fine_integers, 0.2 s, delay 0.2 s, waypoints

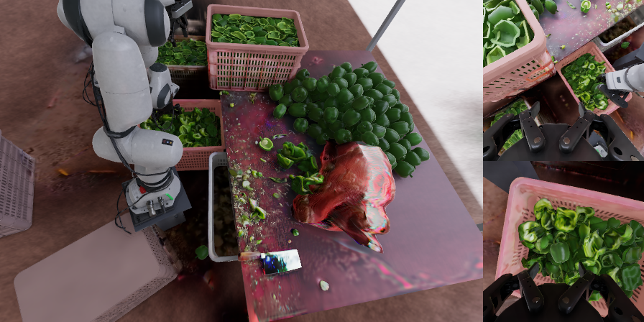R 135 -2 338, -7 7 -99, 99 -14 -8, 89. L 322 190 621, 14 -21 -97, -82 -57 0, 89. Camera 68 -814 1302, 29 38 -88, 88 -46 9
13474,-184,33759,-22963,-19889,105,8920,32215,18962,62081,26579,-13901,3438,8885

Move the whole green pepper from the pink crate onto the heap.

13061,980,27803,-22420,-20440,104,8905,32198,18963,62077,26473,-13912,3459,8882
